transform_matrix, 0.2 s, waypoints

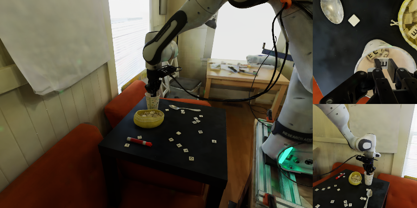R 634 -117 99, -1 0 -100, 12 99 -1, 17. Camera 206 666 520, 41 -78 -47, -88 -47 1
matrix: -0.993 0.118 -0.008 0.634 0.118 0.993 -0.004 -0.117 0.007 -0.005 -1.000 0.099; gripper: 0.017

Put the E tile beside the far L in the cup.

matrix: -0.994 0.111 -0.005 0.641 0.111 0.994 0.001 -0.117 0.005 0.001 -1.000 0.088; gripper: 0.003
